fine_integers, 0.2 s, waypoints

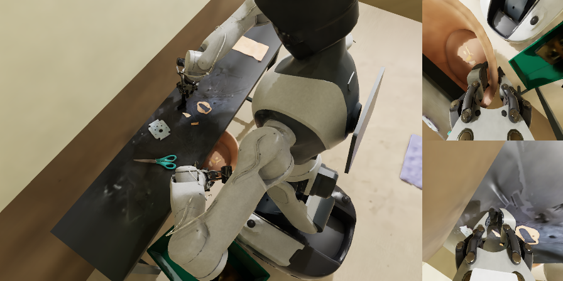R 480 -15 36, 36 6 -93, -72 -62 -32, 16. L 167 244 -61, -12 -48 -87, -56 75 -34, 15. Camera -25 559 996, 25 -40 -88, -85 -53 0
48020,-1505,3627,-26075,12429,-4509,1617,16711,24429,-6129,7948,-26962,6493,1497

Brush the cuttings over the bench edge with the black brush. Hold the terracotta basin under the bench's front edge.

45492,-497,3407,-26130,12354,-4440,0,16702,24422,-6121,7939,-26965,6493,0
